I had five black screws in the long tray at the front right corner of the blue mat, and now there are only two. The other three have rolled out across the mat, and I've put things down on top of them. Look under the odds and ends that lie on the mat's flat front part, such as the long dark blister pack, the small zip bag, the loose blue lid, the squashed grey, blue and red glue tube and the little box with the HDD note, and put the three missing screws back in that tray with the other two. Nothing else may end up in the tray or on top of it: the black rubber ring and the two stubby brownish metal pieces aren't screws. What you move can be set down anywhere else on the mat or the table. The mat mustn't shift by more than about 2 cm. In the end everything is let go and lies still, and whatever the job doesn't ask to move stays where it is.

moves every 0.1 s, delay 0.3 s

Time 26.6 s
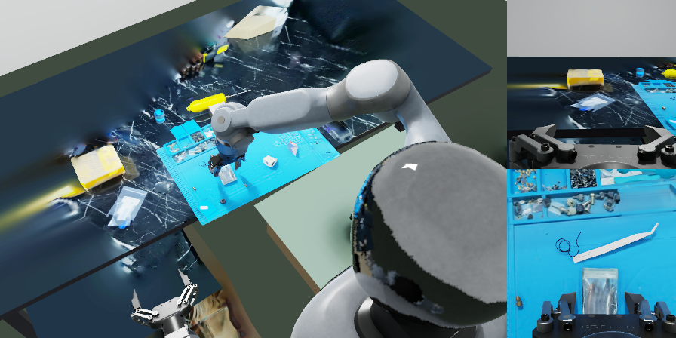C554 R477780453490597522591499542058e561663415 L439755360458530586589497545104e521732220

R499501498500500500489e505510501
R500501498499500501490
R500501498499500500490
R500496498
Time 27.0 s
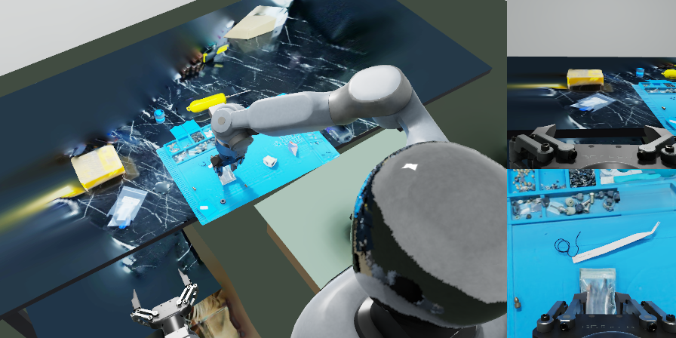C554 R477780453490597523591499542033e563667415 L439755360458530586589497545104e521732220

R500491499
R499480500e512503503
R499472500e515504504
R497483498
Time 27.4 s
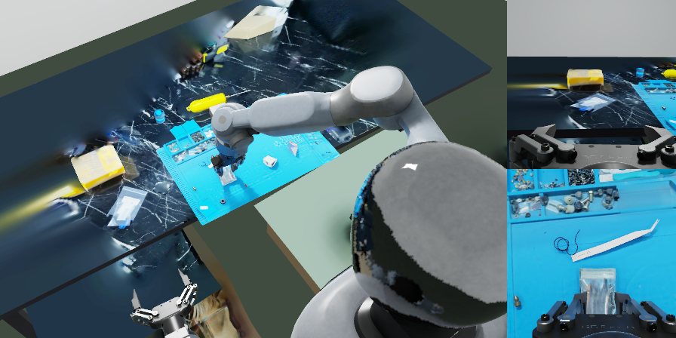C554 R477780452491597522591499542032e564668415 L439755360458530586589497545104e521732220

R498495497
R500501498
hold
hold
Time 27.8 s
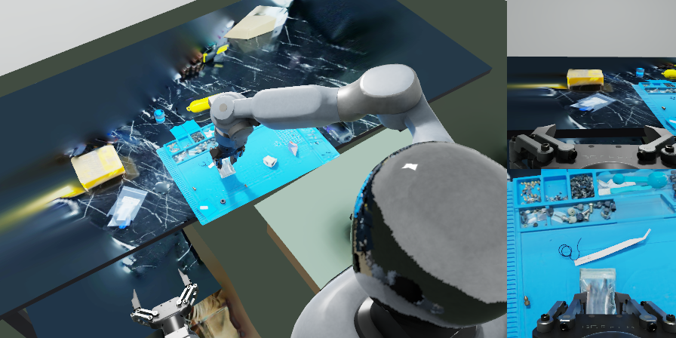C554 R477772453490597522591500541032e568668416 L439755360458530586589497545104e521732220

hold
R511500499
R523499500
R541499501
R552498499e557506505
R540510497e543515502
R519523493
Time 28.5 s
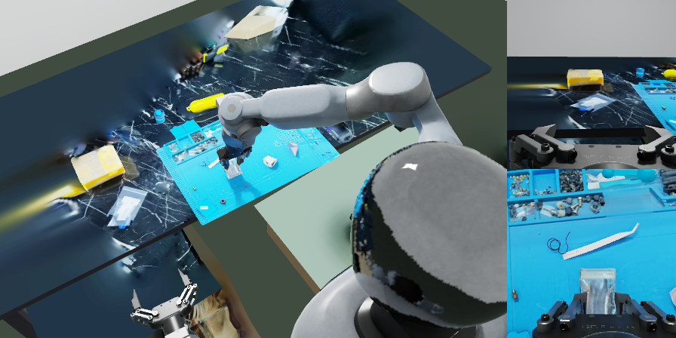C554 R484772453491597522591499541032e574668417 L439755360458530586589497545104e521732220

R504524493
R503518499
R501509501500500500514
R500503501500500500512
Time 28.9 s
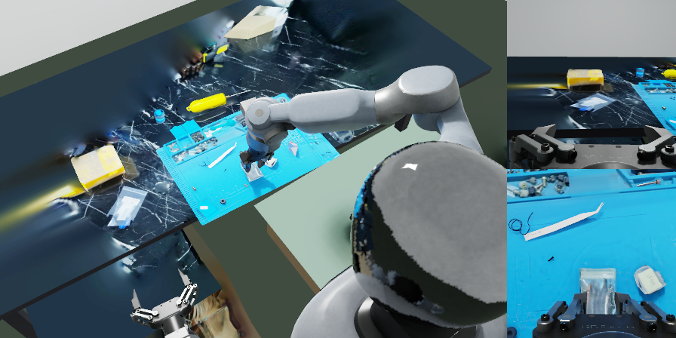C554 R497777452490597522591500542032e587672418 L439755360458530586589497545104e521732220

R500500501500500500510
hold
hold
hold
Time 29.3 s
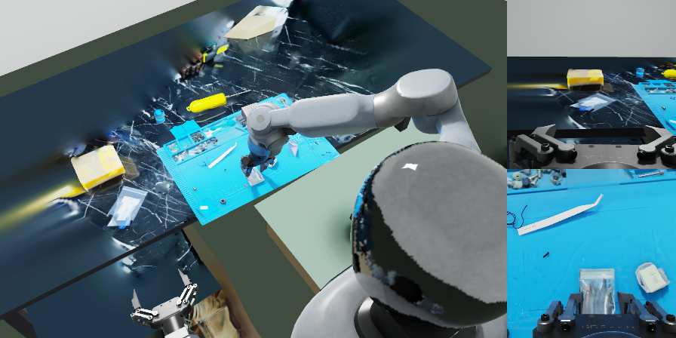C554 R497780452490597522591500542042e587673418 L439755360458530586589497545104e521732220

hold
R500494501
R500488501
R499477501
R499471499
R498480499
